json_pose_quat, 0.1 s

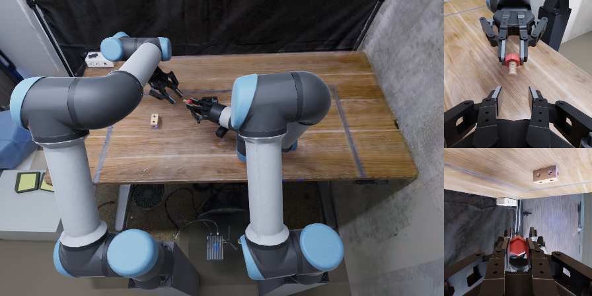R 549 115 163, 57 80 -17, -82 58 0, 21. L 593 185 160, -47 -67 -57, -82 58 0, 34. Camera -145 -2 947, 53 1 -85, -3 -100 -3
{"right": {"position": [0.549, 0.115, 0.163], "rotation": [0.571, -0.351, 0.681, 0.296], "gripper": 0.021}, "left": {"position": [0.593, 0.185, 0.160], "rotation": [0.410, 0.408, -0.788, 0.210], "gripper": 0.034}}

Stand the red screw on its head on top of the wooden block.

{"right": {"gripper": 0.000}, "left": {"position": [0.592, 0.180, 0.161], "rotation": [0.411, 0.409, -0.787, 0.211]}}
